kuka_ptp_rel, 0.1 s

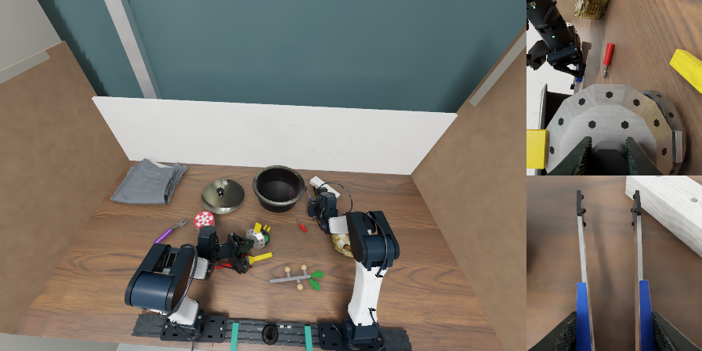R joints 7 120 57 28 1 1, 512 -193 43, 82 7 -57, 9 -100 0, 39. L joints -6 90 13 43 54 105, 268 92 91, 43 -85 -32, -34 18 -92, 20. Camera -84 45 882, 67 1 -74, 5 -100 2

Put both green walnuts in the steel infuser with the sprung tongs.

R: PTP_REL {A1 0.03, A2 0.50, A3 -0.04, A4 0.38, A5 0.02, A6 -0.11}
R: GRIP(37.6)
L: GRIP(8.0)
